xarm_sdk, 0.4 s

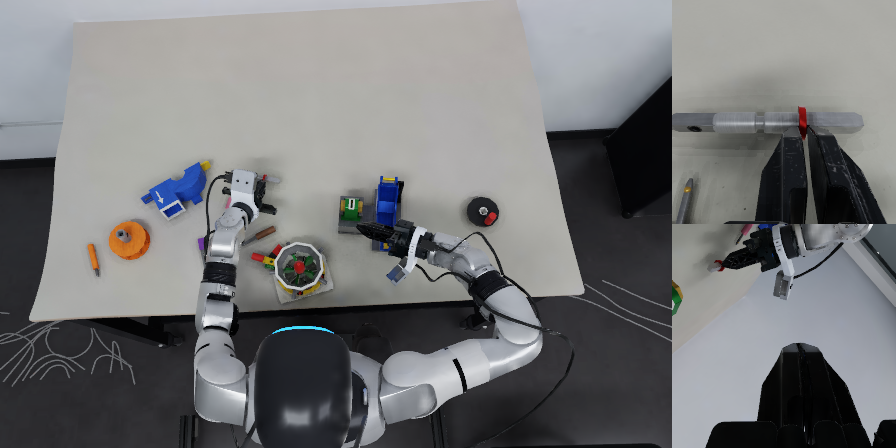R 296 -86 176, 36 91 -18, -60 38 71, 0. L 455 131 35, 82 -26 -51, -26 -96 7, 4. Camera -10 -36 1051, 34 0 -94, -1 -100 -1
right.set_servo_cartesian([295.6, -86.1, 176.0, 104.4, 43.1, 168.2])
right.set_gripper_position(0)
left.set_servo_cartesian([455.4, 131.3, 35.4, 172.1, -59.2, -8.5])
left.set_gripper_position(40)

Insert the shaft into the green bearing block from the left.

right.set_servo_cartesian([293.3, -81.2, 175.0, 106.9, 42.6, 173.0])
right.set_gripper_position(246)
left.set_servo_cartesian([440.7, 122.6, 52.0, 178.0, -63.2, -20.2])
left.set_gripper_position(0)
